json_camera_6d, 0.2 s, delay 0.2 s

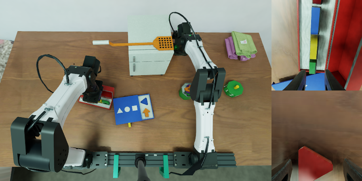R 238 -235 914, -2 -5 100, 100 -2 2, 59. L -186 30 725, -1 33 94, 17 -93 33, 23. Camera 794, 1 -34 -94
{"right": {"position": [0.238, -0.235, 0.914], "rotation": [-0.024, -0.998, -0.050, 0.999, -0.025, 0.020], "gripper": 0.059}, "left": {"position": [-0.186, 0.030, 0.725], "rotation": [-0.985, -0.167, 0.048, 0.174, -0.928, 0.331], "gripper": 0.023}}

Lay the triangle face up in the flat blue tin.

{"right": {"position": [0.238, -0.234, 0.915], "rotation": [-0.019, -0.999, -0.048, 1.000, -0.020, 0.019], "gripper": 0.060}, "left": {"position": [-0.189, 0.021, 0.719], "rotation": [-0.984, -0.175, 0.025, 0.174, -0.937, 0.301], "gripper": 0.022}}
